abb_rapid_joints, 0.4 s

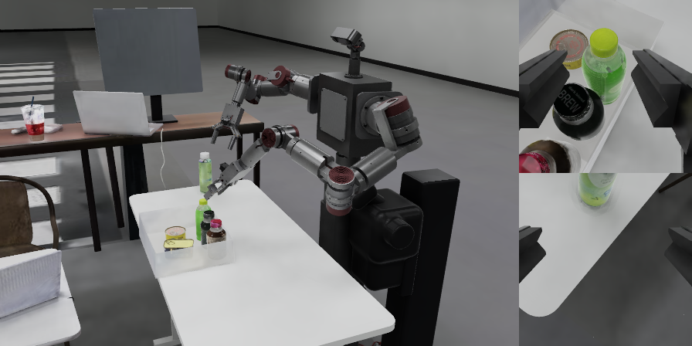R joints 118 -16 -78 -120 87 103 4, 359 -441 179, 43 19 -88, 65 -75 16, 82. L joints 22 61 -33 -88 -65 61 -8, 544 124 194, 37 -61 -70, -85 -52 0, 46. Camera 939 1676 853, -32 -88 -34, -94 34 0
T_ROB_R: MoveAbsJ [117.6,-16.4,-77.9,-119.6,87.2,103.4,3.9], vmax, fine, tool0;
T_ROB_R: g_MoveTo 81.8;
T_ROB_L: MoveAbsJ [22.0,60.7,-32.9,-87.8,-64.9,61.1,-7.9], vmax, fine, tool0;
T_ROB_L: g_MoveTo 46.3;

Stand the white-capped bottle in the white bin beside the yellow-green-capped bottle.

T_ROB_R: MoveAbsJ [73.4,-45.8,-41.4,-115.0,84.7,78.7,-29.2], vmax, fine, tool0;
T_ROB_R: g_MoveTo 68.4;
T_ROB_L: MoveAbsJ [21.8,44.3,-43.4,-96.4,-78.4,69.1,-0.5], vmax, fine, tool0;
T_ROB_L: g_MoveTo 48.3;
